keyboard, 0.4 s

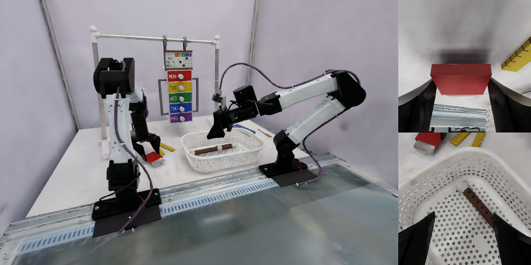R 55 316 724, -87 41 28, 31 1 95, 73. L -216 429 719, 10 99 -7, 66 -1 76, 63. Camera 456, 0 40 91, 100 0 0

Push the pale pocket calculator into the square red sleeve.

L> x41
